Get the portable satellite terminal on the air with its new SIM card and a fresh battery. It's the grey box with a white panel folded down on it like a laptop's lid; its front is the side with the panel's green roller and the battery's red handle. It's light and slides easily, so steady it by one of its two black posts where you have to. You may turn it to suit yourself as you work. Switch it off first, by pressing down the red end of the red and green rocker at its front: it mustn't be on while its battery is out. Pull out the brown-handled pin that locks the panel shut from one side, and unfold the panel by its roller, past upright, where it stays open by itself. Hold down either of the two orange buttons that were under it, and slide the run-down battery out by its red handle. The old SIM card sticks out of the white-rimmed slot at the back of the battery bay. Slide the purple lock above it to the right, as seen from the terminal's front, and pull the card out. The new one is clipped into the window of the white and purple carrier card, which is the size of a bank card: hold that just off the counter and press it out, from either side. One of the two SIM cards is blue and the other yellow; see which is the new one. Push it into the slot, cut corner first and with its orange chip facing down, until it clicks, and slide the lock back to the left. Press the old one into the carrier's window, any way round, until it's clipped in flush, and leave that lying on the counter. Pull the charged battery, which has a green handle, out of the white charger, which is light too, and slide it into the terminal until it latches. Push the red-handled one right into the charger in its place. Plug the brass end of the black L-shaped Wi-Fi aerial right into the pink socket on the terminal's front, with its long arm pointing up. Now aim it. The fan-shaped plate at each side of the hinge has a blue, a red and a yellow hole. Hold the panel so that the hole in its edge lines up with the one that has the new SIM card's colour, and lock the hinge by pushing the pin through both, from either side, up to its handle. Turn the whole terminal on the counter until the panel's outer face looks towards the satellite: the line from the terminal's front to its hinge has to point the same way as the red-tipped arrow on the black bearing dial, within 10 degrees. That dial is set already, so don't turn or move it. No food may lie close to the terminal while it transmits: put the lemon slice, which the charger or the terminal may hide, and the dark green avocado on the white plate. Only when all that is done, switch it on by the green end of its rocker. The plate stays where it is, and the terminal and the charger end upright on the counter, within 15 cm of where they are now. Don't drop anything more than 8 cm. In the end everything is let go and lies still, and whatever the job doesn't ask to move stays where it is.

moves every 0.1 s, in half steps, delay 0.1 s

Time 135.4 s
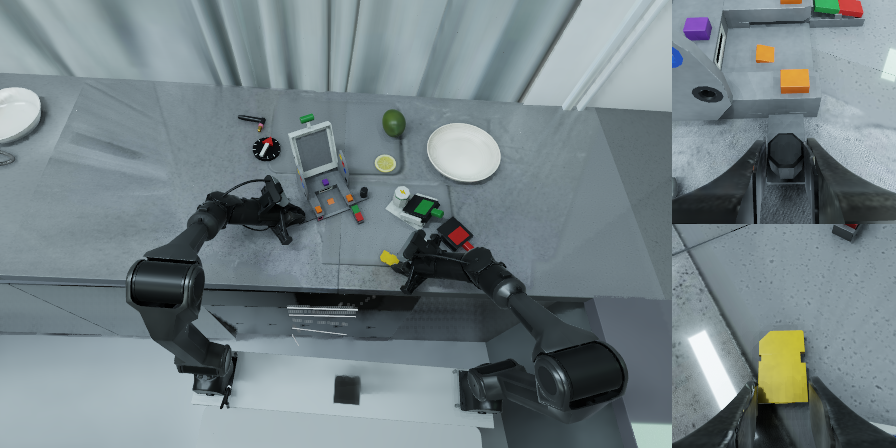C562 R537714343442574535552499586027 L481710373570565531540500409018

R438396553504538506490 L496502502
R426398572506546505490 L496502502
R425398589510552505490 L496502502
R429412590513548507490 L496502502
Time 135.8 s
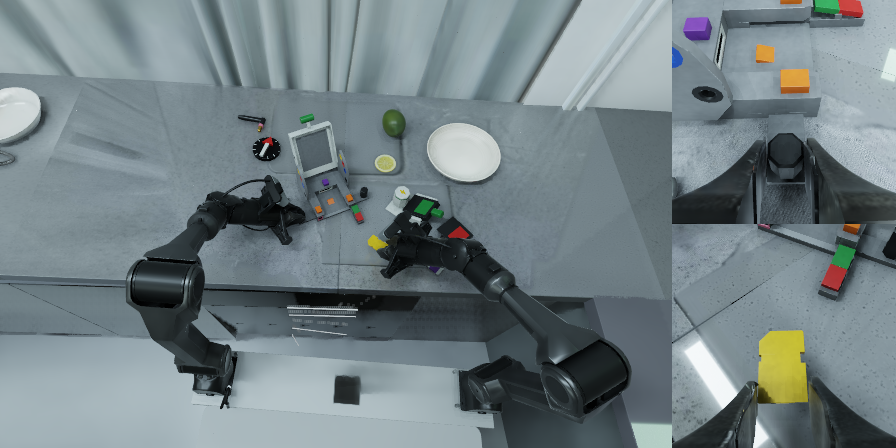C562 R527702348450576541566502575026 L481710373570565531540500409018

R431418588515544509490 L496502502
R431422582517536509490 L496502502
R449430559519524510490 L496502502
R447438561521518510490 L496502502
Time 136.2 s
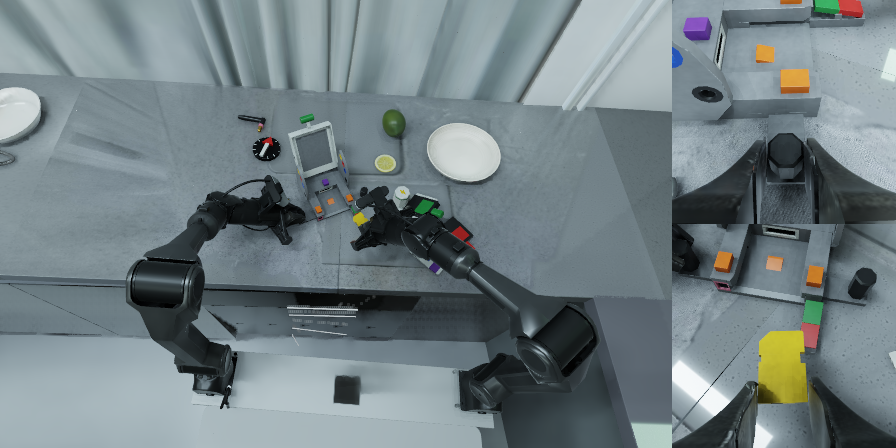C562 R518698359464579550582501557026 L481710373570565531540500409018

R439442567523516510490 L496502502
R432442572523516512490 L496502502
R436456570523512512490 L496502502
R443466561523508512490 L496502502
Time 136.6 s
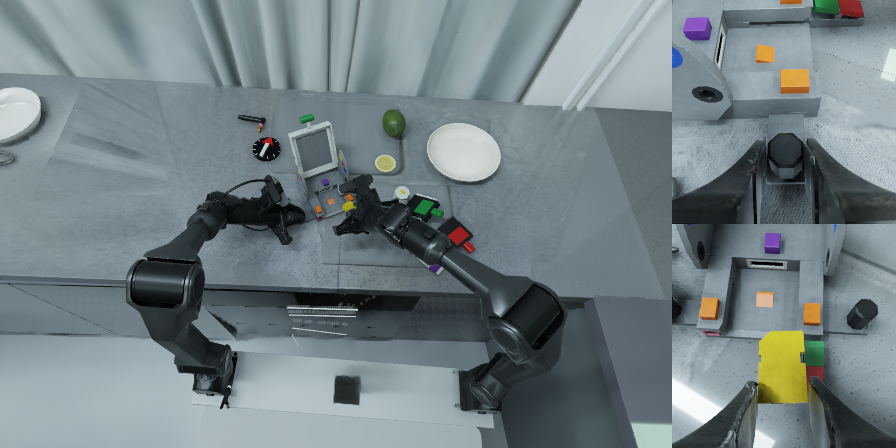C562 R511700368472579554588500547026 L481710373570565531540500409018

R448468555523504512490 L496502502
R452460548525500512490 L496502502
R453450542525498514490 L496502502
R457442536527496514490 L496502502
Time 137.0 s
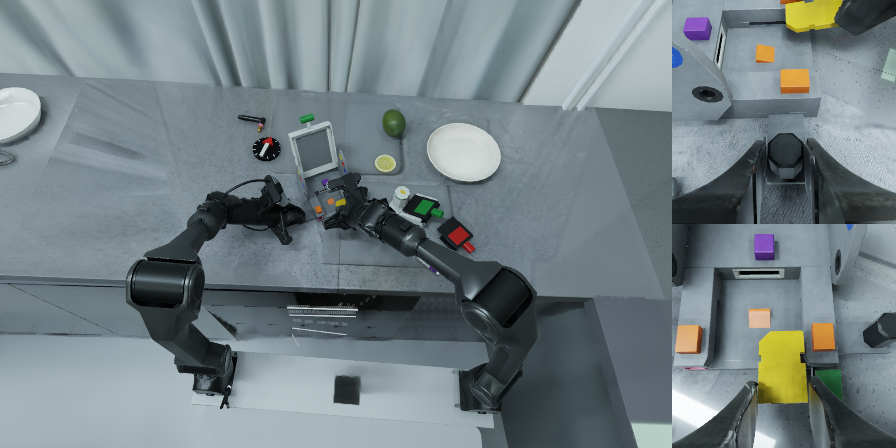C562 R507708374477581555591498540026 L481710373570565531540500409018

R460436531527494514490 L496502502
R462432529527494514490 L496502502
R464430527525492516490 L496502502
R464430525525492516490 L496502502
